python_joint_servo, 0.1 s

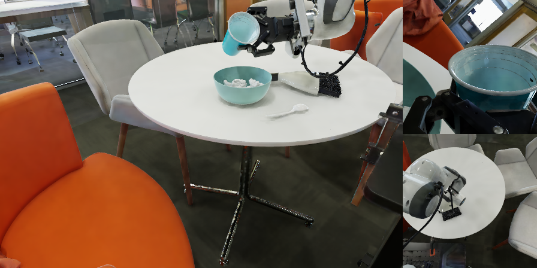R joints -29 50 3 -109 101 99 -31, 650 -33 170, 64 77 -3, 52 -40 76, 82. Camera 190 615 354, 58 -60 -56, -74 -67 -5
arm.servo_j([-0.510, 0.876, 0.061, -1.908, 1.756, 1.735, -0.549])
arm.gripper.move(0.082)

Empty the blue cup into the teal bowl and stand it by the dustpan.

arm.servo_j([-0.522, 0.883, 0.038, -1.845, 1.707, 1.776, -0.237])
arm.gripper.move(0.083)
